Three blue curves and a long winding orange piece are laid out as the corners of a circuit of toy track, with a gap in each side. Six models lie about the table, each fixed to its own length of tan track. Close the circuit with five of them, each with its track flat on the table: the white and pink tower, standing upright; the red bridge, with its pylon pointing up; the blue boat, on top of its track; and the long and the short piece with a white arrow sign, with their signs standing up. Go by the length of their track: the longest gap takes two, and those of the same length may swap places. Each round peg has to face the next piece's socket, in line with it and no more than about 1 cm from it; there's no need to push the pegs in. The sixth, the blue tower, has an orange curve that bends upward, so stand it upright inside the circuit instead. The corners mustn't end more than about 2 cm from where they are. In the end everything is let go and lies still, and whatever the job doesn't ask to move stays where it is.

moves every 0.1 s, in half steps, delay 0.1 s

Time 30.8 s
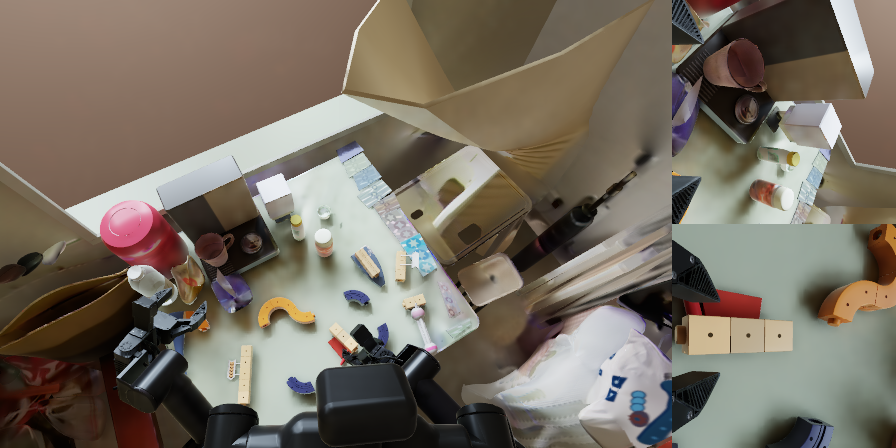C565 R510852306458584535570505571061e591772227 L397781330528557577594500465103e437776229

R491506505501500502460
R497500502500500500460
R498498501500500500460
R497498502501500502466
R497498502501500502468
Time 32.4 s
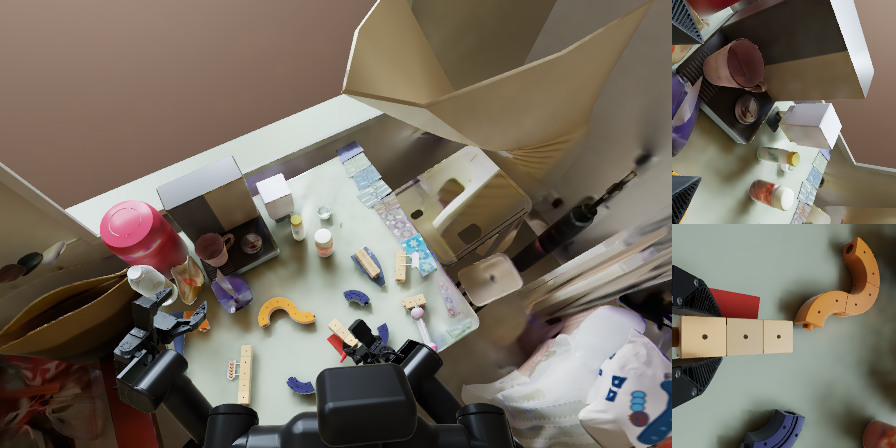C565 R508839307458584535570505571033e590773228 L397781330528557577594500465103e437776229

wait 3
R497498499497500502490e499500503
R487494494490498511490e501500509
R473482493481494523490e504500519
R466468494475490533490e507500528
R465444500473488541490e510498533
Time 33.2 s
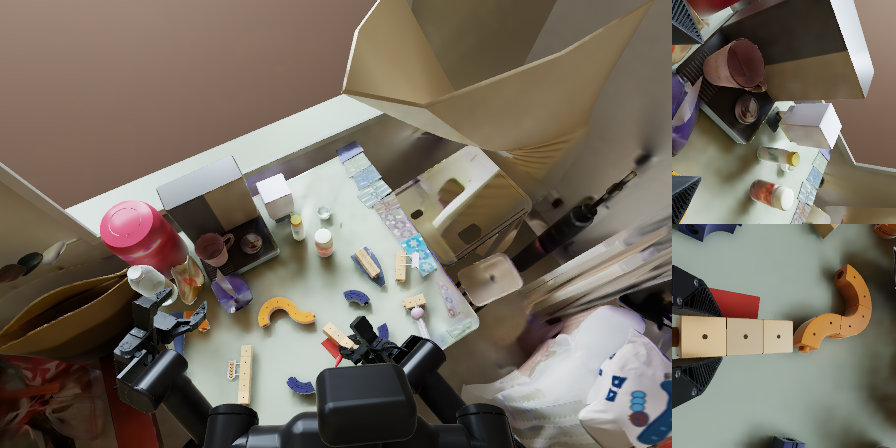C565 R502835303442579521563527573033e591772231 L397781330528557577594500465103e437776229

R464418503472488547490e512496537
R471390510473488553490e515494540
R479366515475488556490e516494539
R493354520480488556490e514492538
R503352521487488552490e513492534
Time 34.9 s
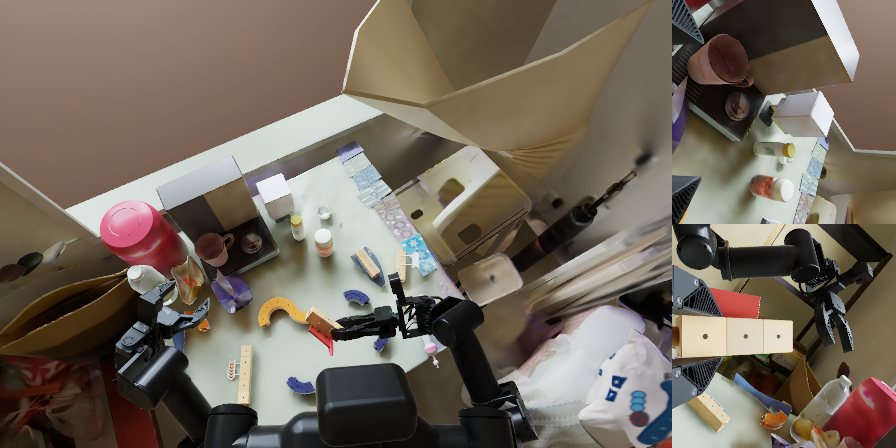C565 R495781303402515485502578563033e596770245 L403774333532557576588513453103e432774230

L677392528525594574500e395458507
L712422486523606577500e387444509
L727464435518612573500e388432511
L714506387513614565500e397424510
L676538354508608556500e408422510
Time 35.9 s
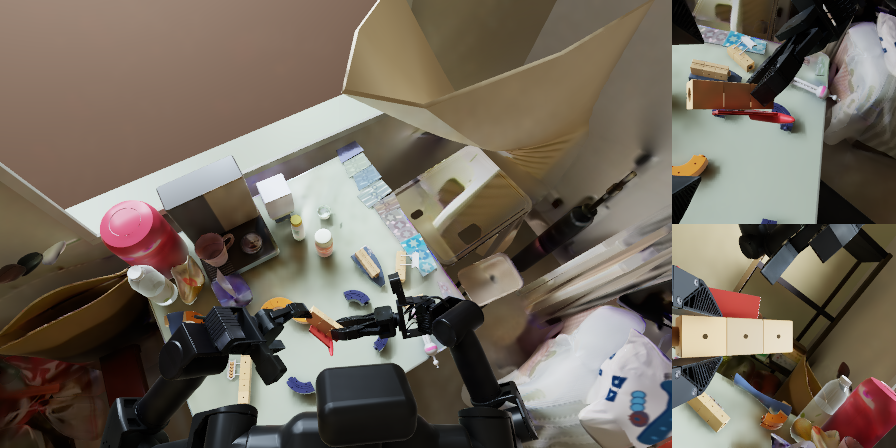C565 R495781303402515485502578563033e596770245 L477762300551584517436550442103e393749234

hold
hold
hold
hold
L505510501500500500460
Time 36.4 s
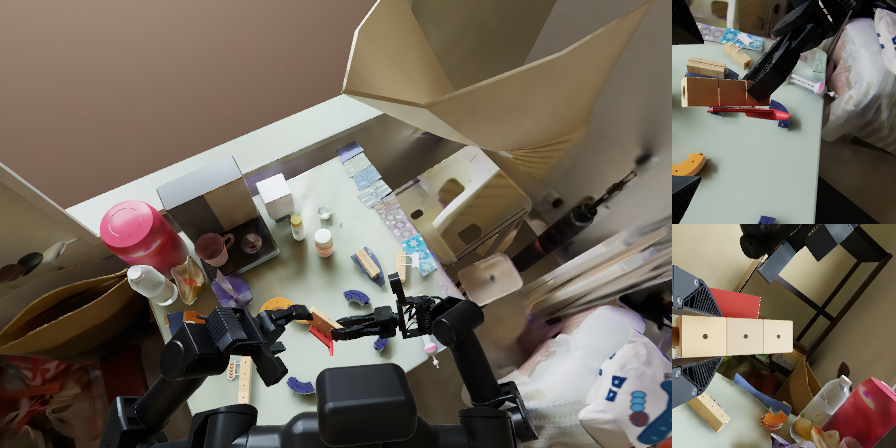C565 R495781303402515485502578563033e596770245 L478762300551585516436550442103e393748234

L509518504500502500460
L513520502500502500460e480474502
L511518503500500500460e478468502
L504520500499500503462
L508518502500500500473
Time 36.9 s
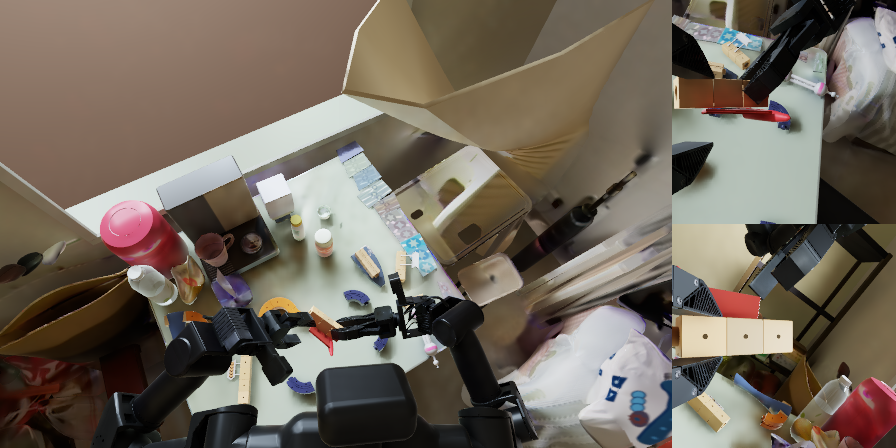C565 R495781303402515485502578563033e596770245 L480767301551585516435550443042e390745235

L508514502500500500486
L507512500
L507510503
Re511494503 L507510503e496492505
Re513494502 L507508503e496492505
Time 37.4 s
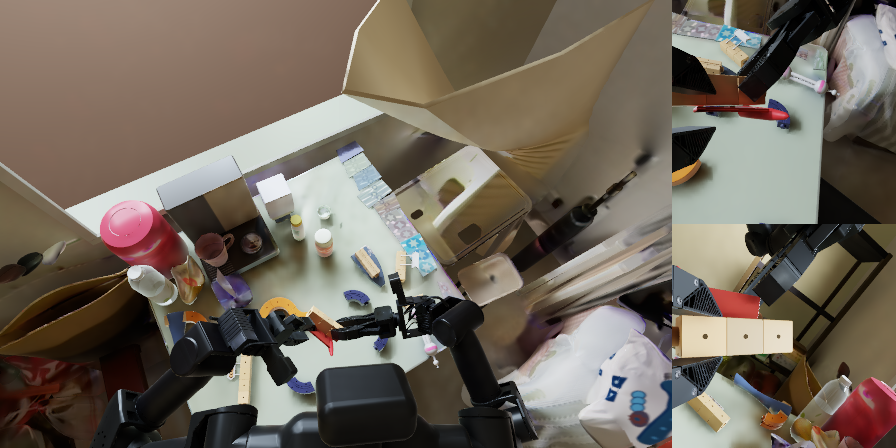C565 R495781303402515485502578563033e596770245 L482769301551585516435550443028e390745235

L504508502
L504508502
L504508502
L505508501
L507508503
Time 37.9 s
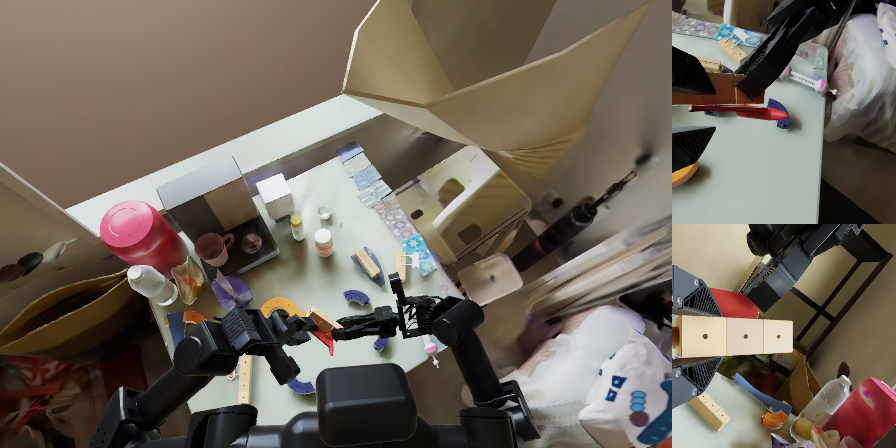C565 R495781303402515485502578563033e597770245 L483772301550585516435550443028e390744236

L505508504
L505508504
L507508503
L507508503
L504504502499500498472
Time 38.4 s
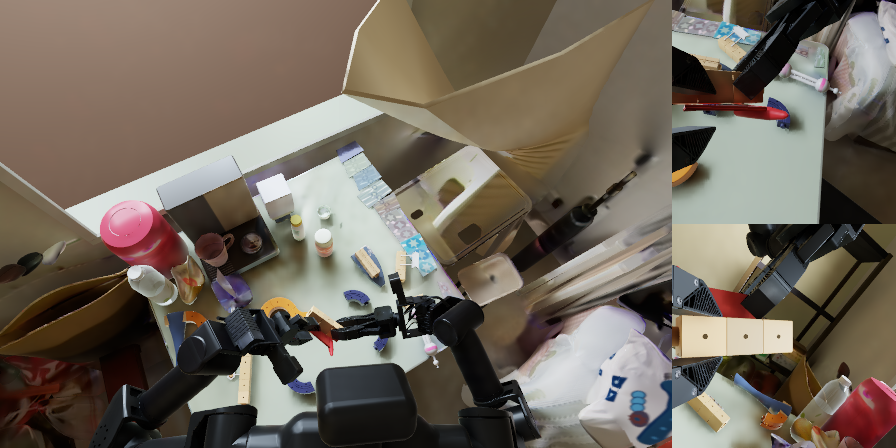C565 R495781303402515485502578563033e597769245 L484774302550585516435549443028e391745237

L503500501499500498472e508510498
L501500502500500500482e508510498
hold
hold
hold
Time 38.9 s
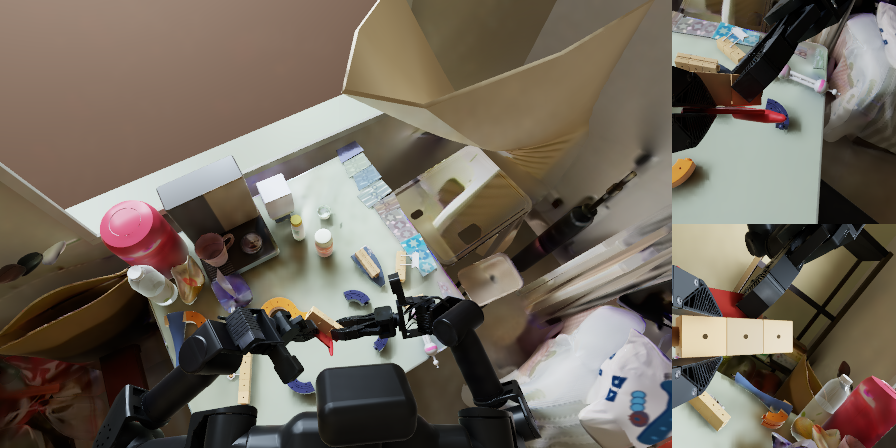C565 R495781303402515485502578563033e597769245 L485774302551585516435550443004e391746237

R500498500500500500525
R500498500500500500525
R500498500500500500522
R501504502502502499509
hold
hold
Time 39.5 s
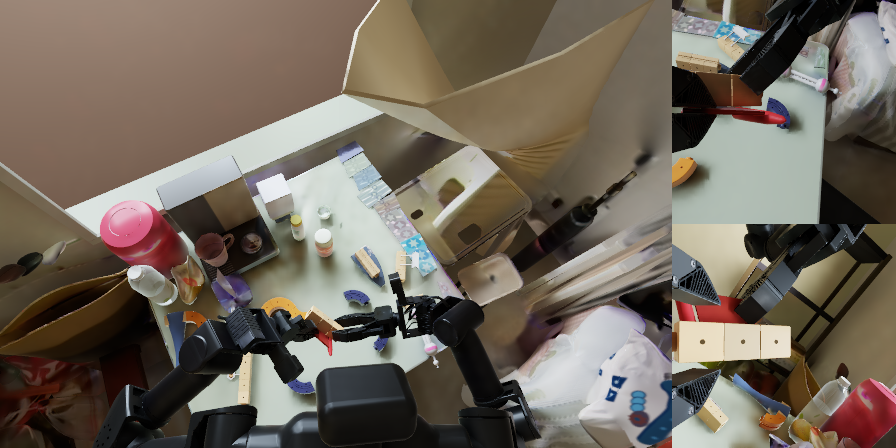C565 R495780303402515485502577563056e598769245 L484774302550585516435549442004e392746237

hold
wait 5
R532498507e519490500
R599490518e561468497
R650482525e591446493
R630482523e576450495
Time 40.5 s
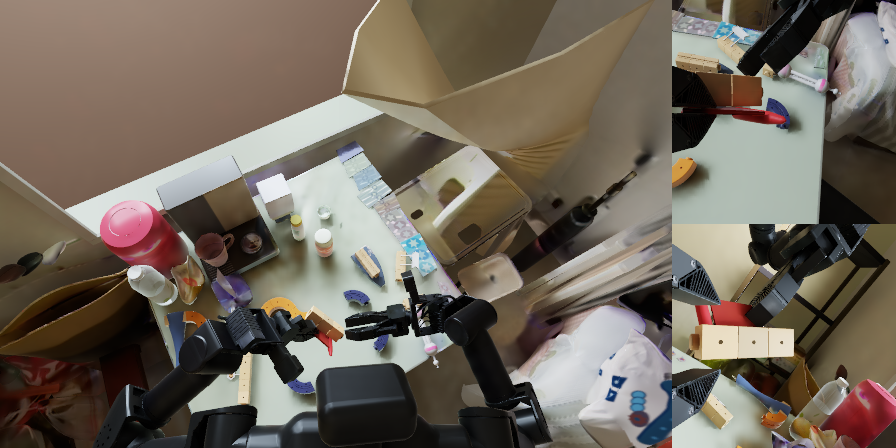C565 R508778305402514484501577563056e604766245 L484774302550585516435549442004e392746237

R560492511e534476498
R513498502
hold
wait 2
L503504510497494495496e503506498
L511514535490480483496e514520496
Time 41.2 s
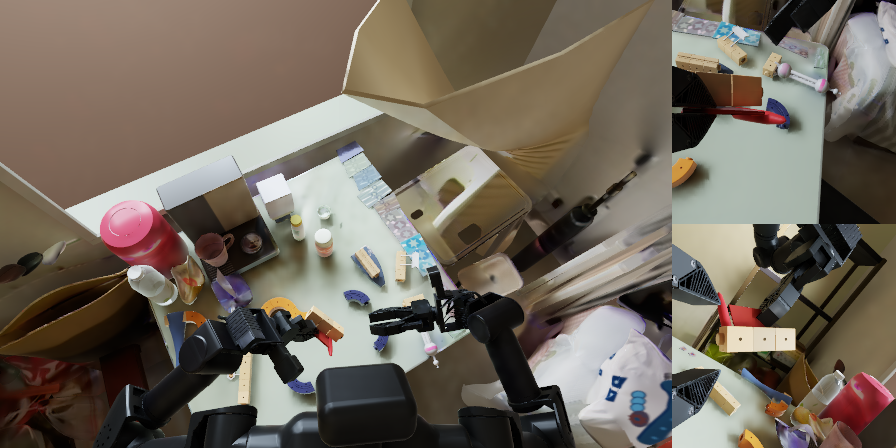C565 R519777307402515485503577564056e612761244 L485774302551585516436550442004e392747237

L515534568478460471496e529538494
L514560594469444463496e546554496
L513588608462432460496e561564497
L507622605456426461497e572568497
L507652586453426468496e581566499
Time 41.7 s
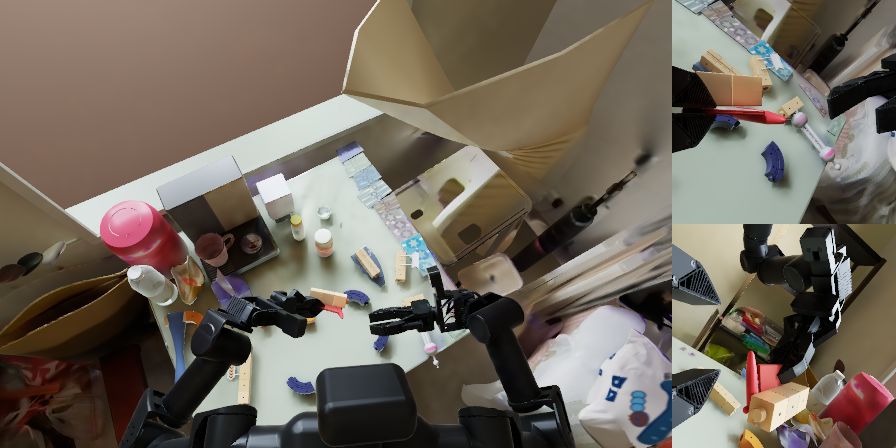C565 R520777307402515485503577563056e612761244 L487789324565572525486544411004e402758236

L509674558452432477496e584560501
L514676524452442486496e581550503
L517662497456452493496e572540504
L520626483467466499496e558528503
L518576483479482501496e536516502
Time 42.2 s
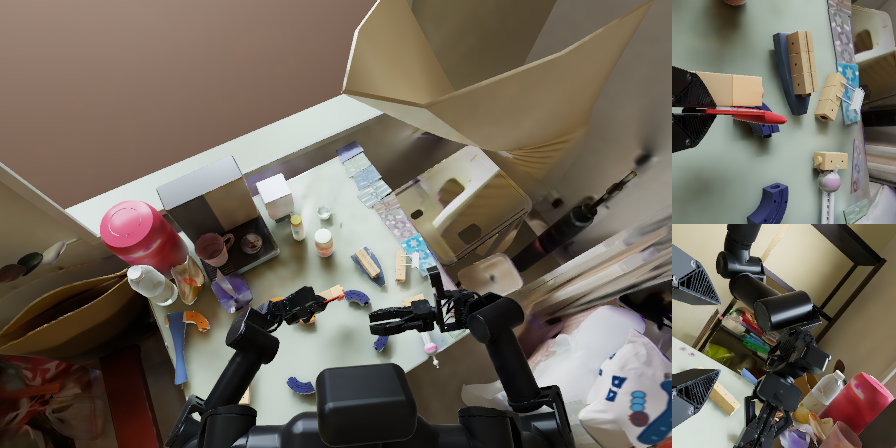C565 R519777307402515485503577563056e612761244 L489834333558576530544503410004e421771236

L509528492493494500496e514506501
L500506500
hold
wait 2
L496510498
L498516497498498501496
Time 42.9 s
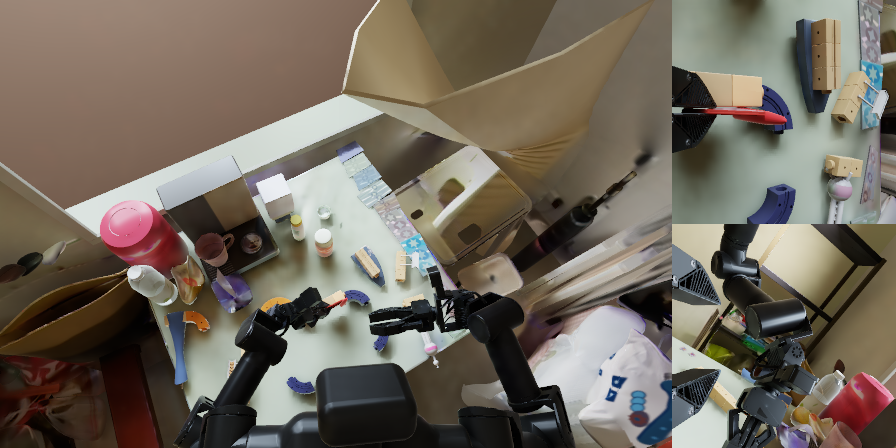C565 R519777307402515485503577563056e612761244 L491837332557576530546500411004e425772236

L497522495
L500522496
L500522496
L501520497
L501518497
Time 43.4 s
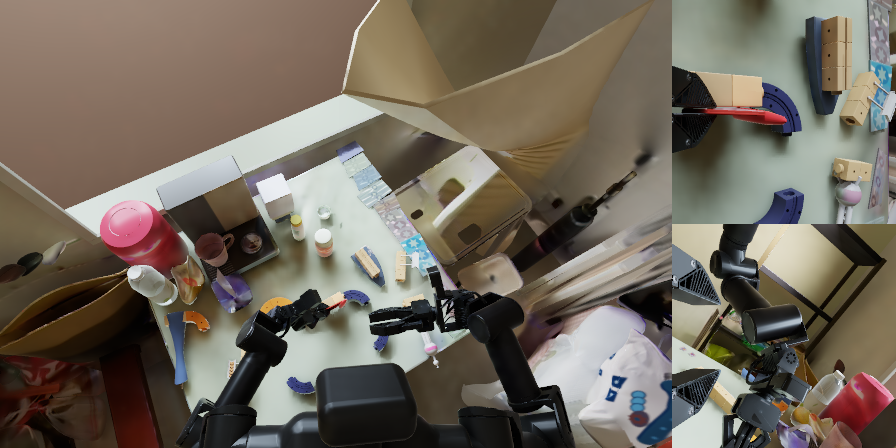C565 R519777307402515485503577563056e612761244 L490842332556577530547500412004e425773236

L501518497
L502518499
L502518499
L500516500
L500516500
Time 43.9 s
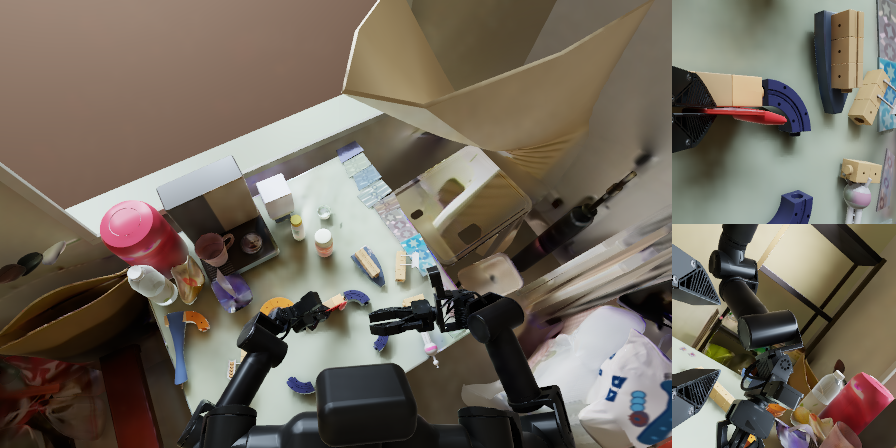C565 R519777307402515485503577563056e612761244 L490846332556577529547499412004e426773236

L500514500
L503510501
L501504502
hold
L500502500498500501522
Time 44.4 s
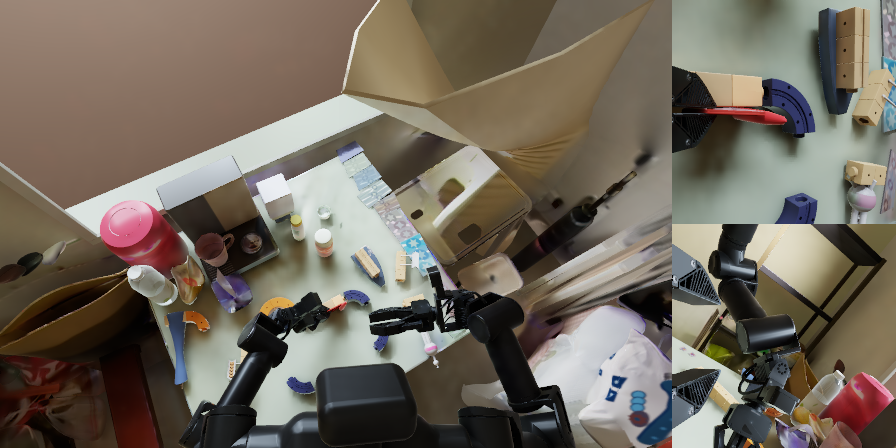C565 R519777307402515485503577563056e612761244 L490849332557577530547500412004e427773236

L500502500498500501522
L499502498500500500518
L499502498500500500507
hold
hold
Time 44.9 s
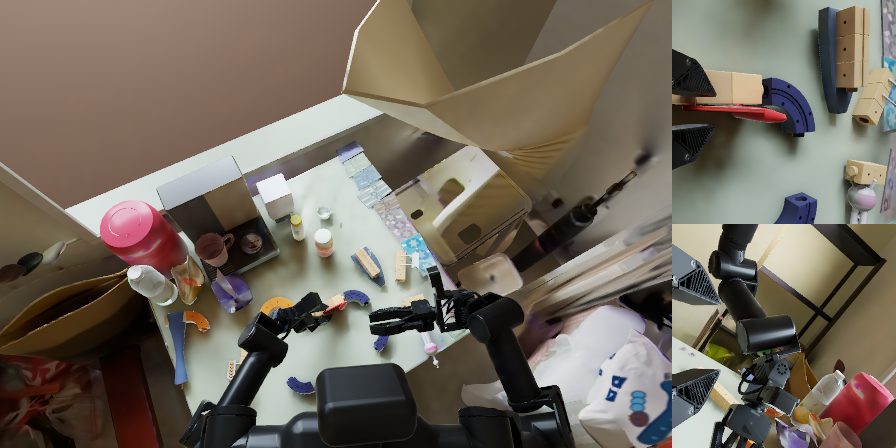C565 R519777307402515485503577563056e612761244 L491849332557577529547499412025e427773236

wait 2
L490488494
L480476491
L467456484
L457444479
L461452481500500500540
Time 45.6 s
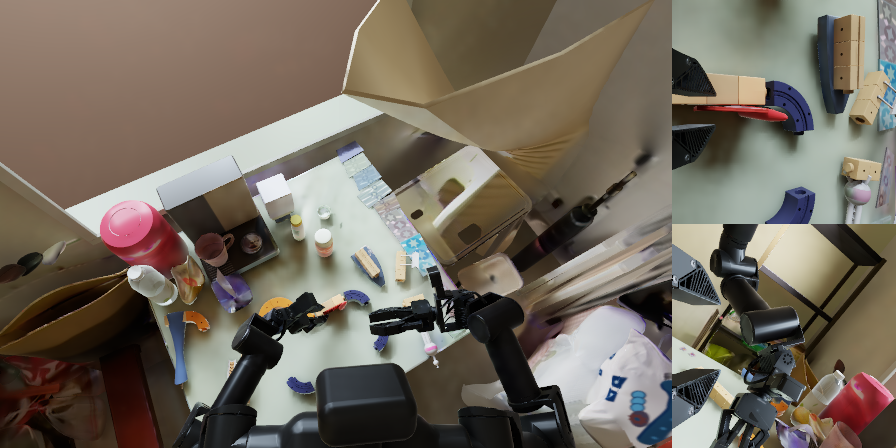C565 R519777307402515485502577563056e612761244 L485841329557577529547499412025e423771233

L469466483500500500540
L485482490500500500540
L495496496500500500532
L501500497500502500521
L502498499500502500511
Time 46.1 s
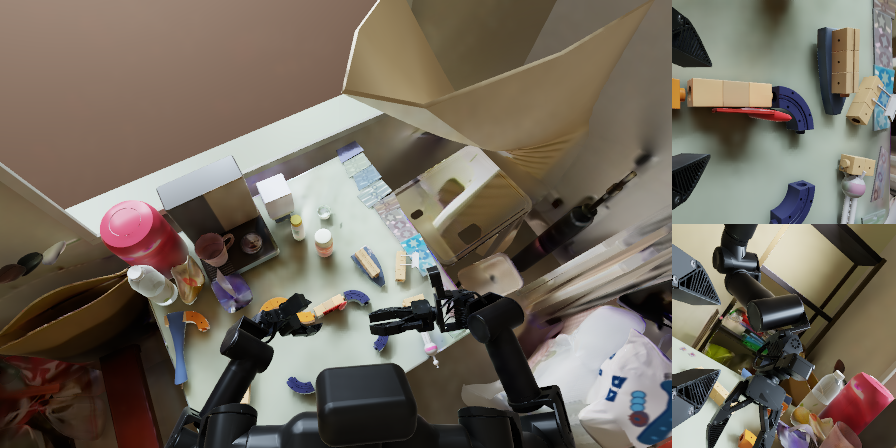C565 R519777307402515485502577563056e612761244 L481836327556577529547499412078e419769230

hold
hold
hold
L496500500e499500498
L481504500e496498493
L458510499504502502500e490494487
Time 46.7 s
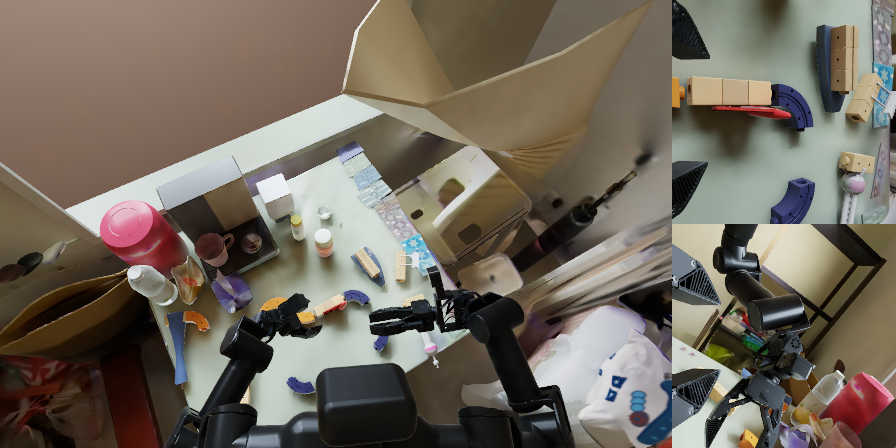C565 R519777307402515485502577563056e612761244 L481836327557577529546499411085e418769229

L436518494503506505500e484490481
L418524483501508506500e481488476
L402526477502508508500e478484471
L388530464502510511500e476480468
L378532451500514512500e473478467
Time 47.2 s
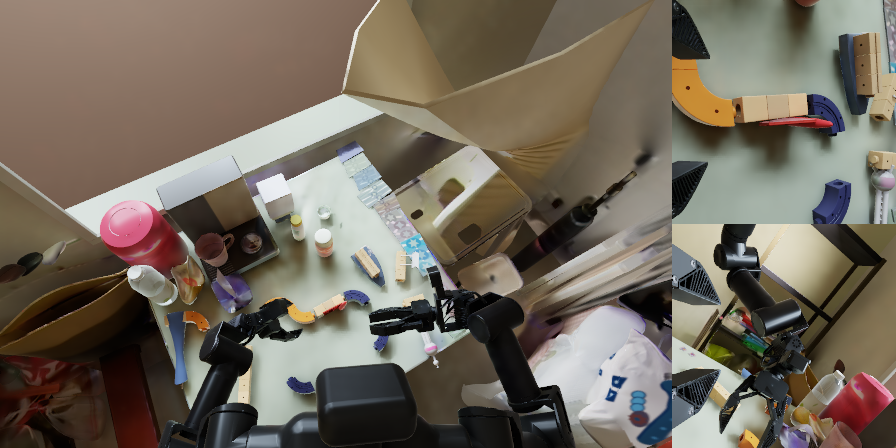C565 R519777307402515485502577563056e612761244 L463840324556578527539504408085e414766225

L371530439498516513500e473476467
L367526428496516516500e473474467
L370520419493518516500e474472469
L375516411493520516500e475472470
L379512409493518516500e476472472
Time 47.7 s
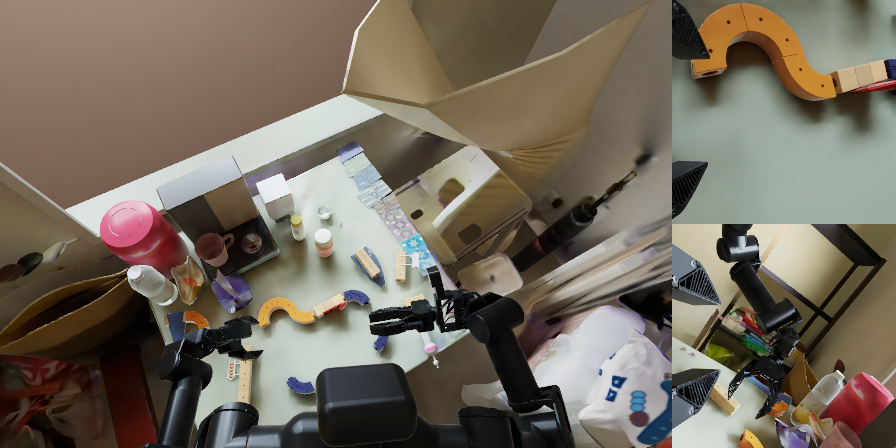C565 R519777307402515485502577563056e612761244 L429845305549586515518506402085e407760217

L390506409490516515500e480474475
L404502417489516513500e483478480
L422500432492514510500e485480486
L442498449493508509500e488484488
L464498468496504505500e495490491
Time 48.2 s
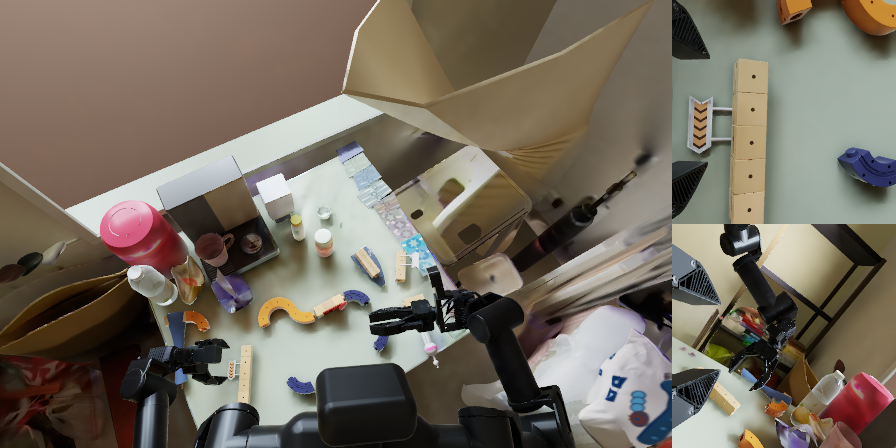C565 R519777307402515485502577563056e612761244 L409846288542591503505501400085e403755213

L486500485e498496497
L494500494
hold
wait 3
L505510501
L511522503
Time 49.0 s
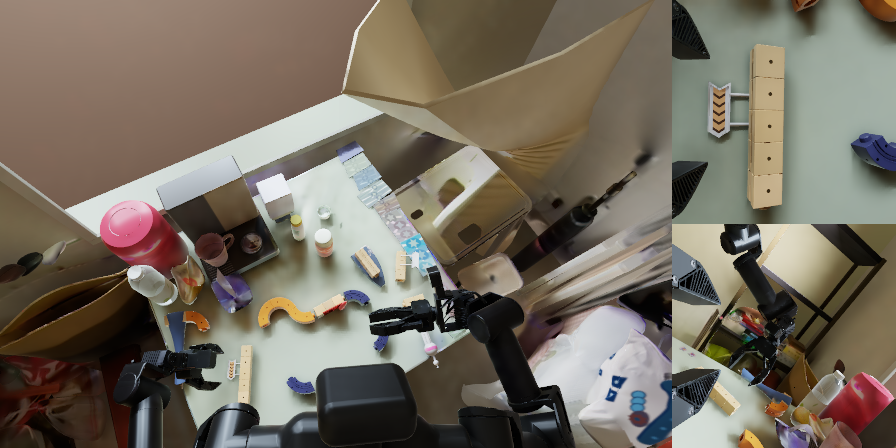C565 R519777307402515485502577563056e612761244 L406846285541591501504500400085e403754212

L515526502
L515520502
L514520504
L515524502
L517528501
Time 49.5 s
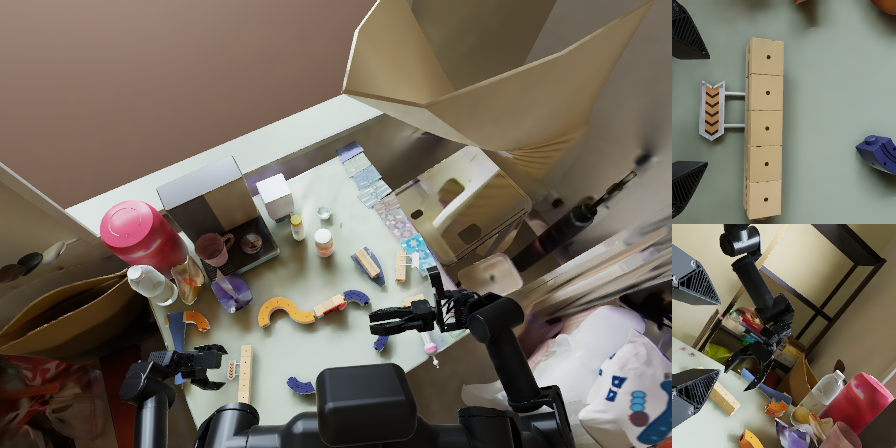C565 R519777307402515485502577563056e612761244 L409852285541591501504500400085e404756213

L517528501
L511516503
L511516503
L514524504
L515524502
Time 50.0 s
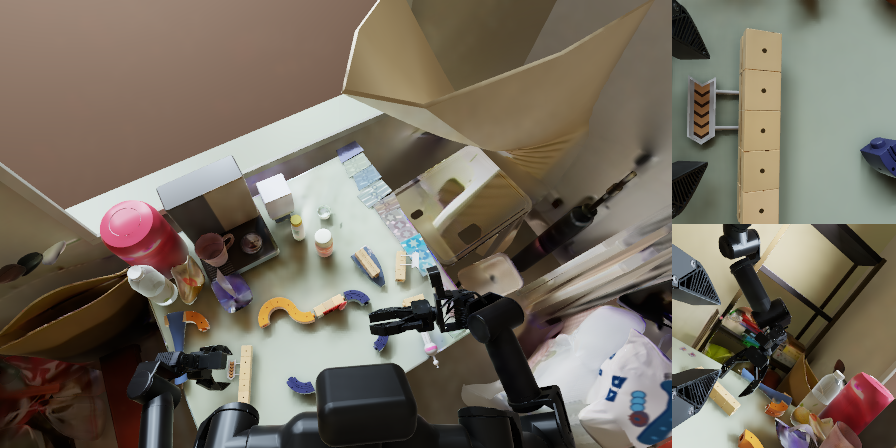C565 R519777307402515485502577563056e612761244 L411858285541591501504500400085e405758215

L513516502
L509512504
L508508502500500500460
L505504501500500500460
L504502502500500500460
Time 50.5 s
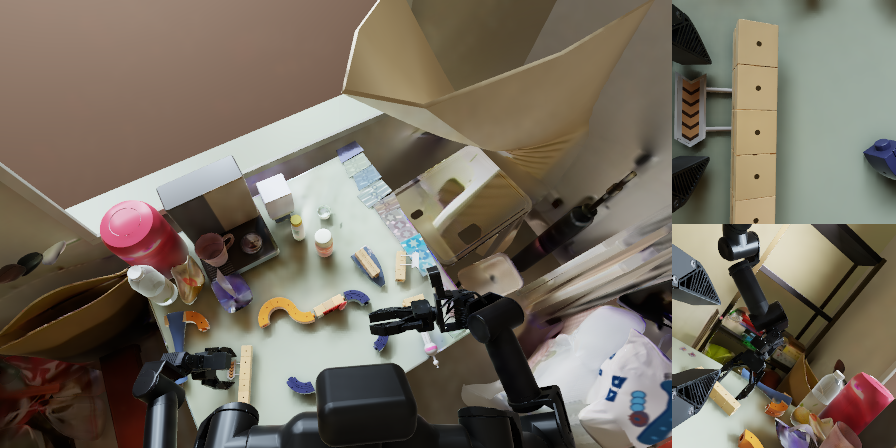C565 R519777307402515485502577563056e612761244 L413860286541591501503500400071e406759216

L502502496500500500460
L501500497500498500460
L501502497500498500460
L502490499
L502480499
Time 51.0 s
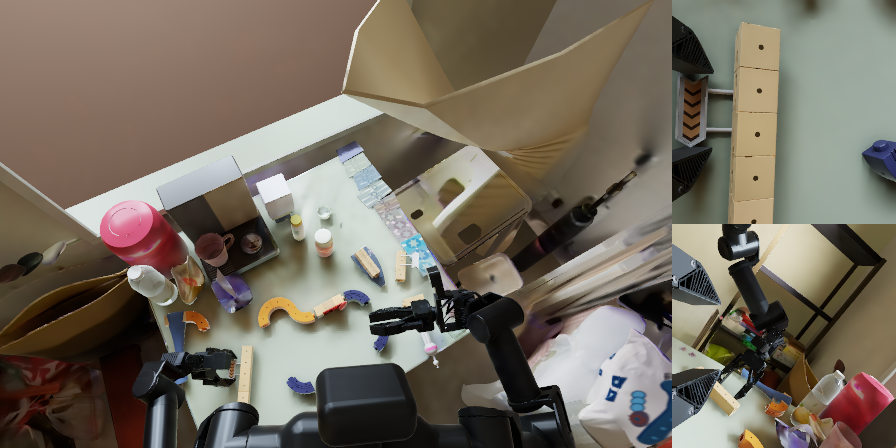C565 R519777307402515485502577563056e612761244 L413859285540591502504500400064e406759215

L502458499
L502438499
L502440499
L500450496
L500472496
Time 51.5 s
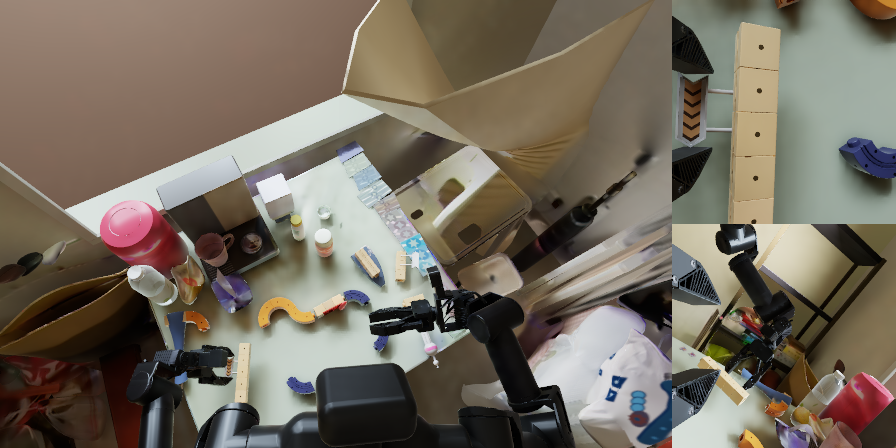C565 R519777307402515485502577563056e612761244 L413847286541591502504500400064e406756210

L499492498
hold
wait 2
L502500511502502503490e499502503
L500494539513508511490e501504506
L502482582530516519490e503508512
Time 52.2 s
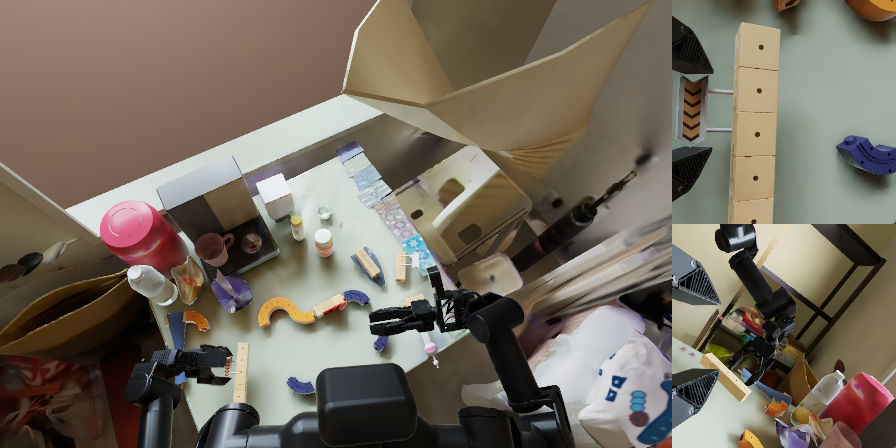C565 R519777307402515485502577563056e612761244 L412845287538592503503502400064e406755209

L506464620544522527490e505512516
L515442647554526533490e508514521
L525416664563530535490e507516524
L538388670567532535490e509518527
L550366663569534534490e509518527
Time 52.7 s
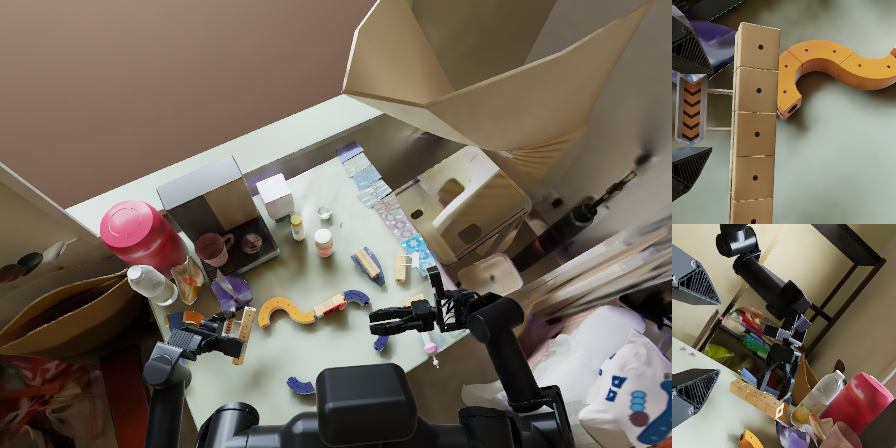C565 R519777307402515485502577563056e612761244 L414828325513588545470547417064e407758214

L562352647568534532490e509516527
L564350620561530529490e507514524
L563364591554526524490e505510520
L553392562541520518490e505508516
L536436532522512510490e504506511
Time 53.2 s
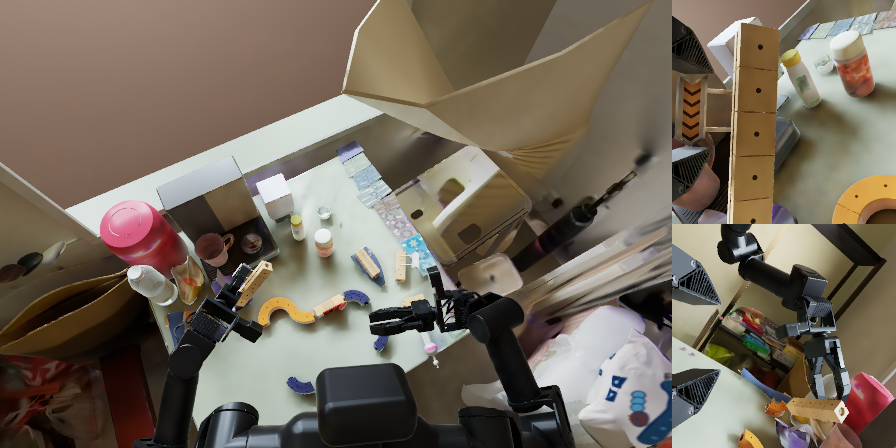C565 R519777307402515485502577563056e612761244 L427796352509560579441567456064e408761218

L515472514509506504490e504504507
L507492503
L501496502
hold
hold
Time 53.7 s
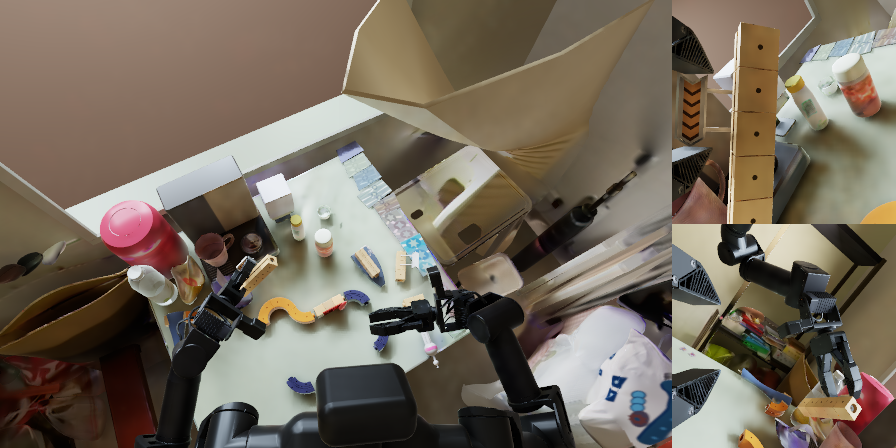C565 R519777307402515485502577563056e612761244 L430791355511555583437568463064e408761220

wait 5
L500504504e499500503
L502514511502500503490e494496506
L501528518505502509490e485490509
L503540524507506517490e476484514
L502550527512508523490e470480520
L509554523515514529490e467476522
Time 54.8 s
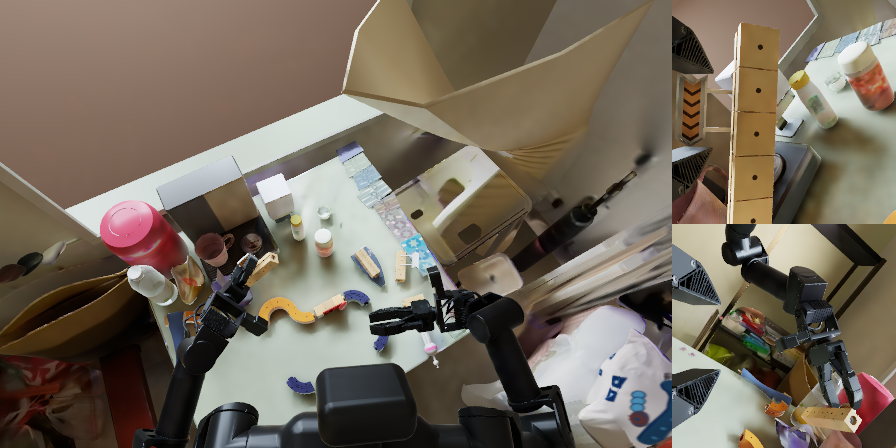C565 R519777307402515485502577563056e612761244 L429795360508550586430564469064e405760222

L517560513516522535490e463472524
L524558502521530539490e461466525
L535558481523540542490e460462523
L548562455522550545490e459458522
L559566428519558544490e461456521
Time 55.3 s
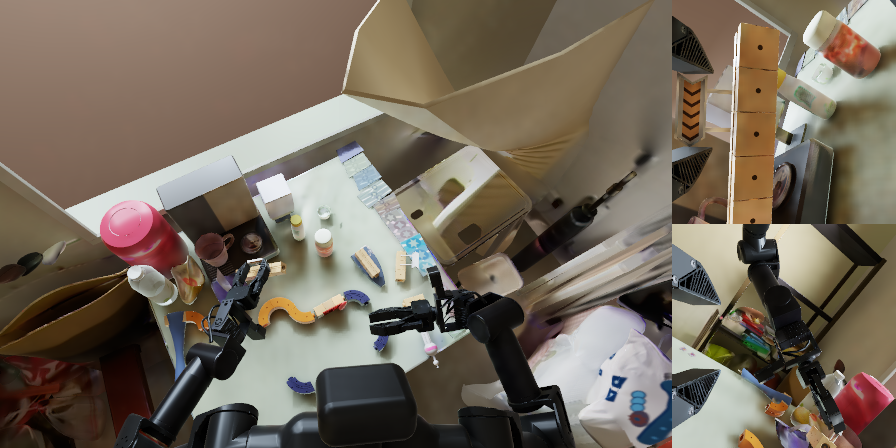C565 R519777307402515485502577563056e612761244 L436807361518534592408540503064e397752227

L564570397516566542490e462454518
L563574367512572537490e465452516
L551578342506572534490e469452514
L535574328500570528490e473454509
L519564328497564523490e476458507
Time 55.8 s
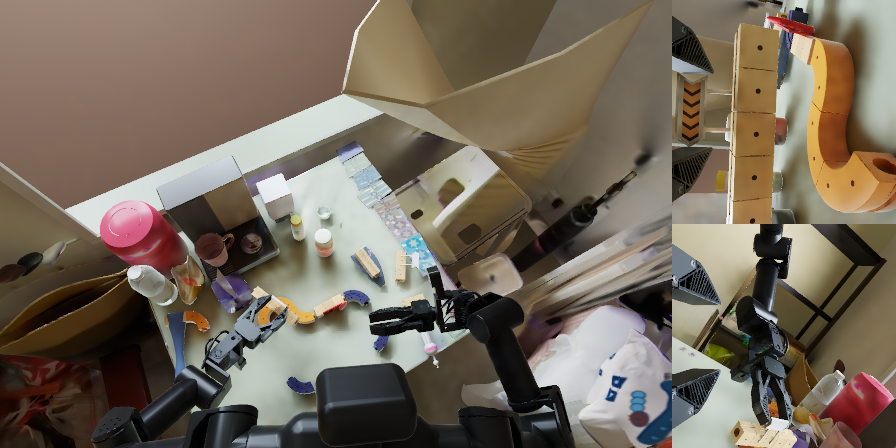C565 R519777307402515485502577563056e612761244 L454823329561534571423506563064e388741231

L502552346494552517490e481464504
L493536379494538513490e486472504
L491520426495522508490e492482502
L493508469498508504490e496492500
L494502494
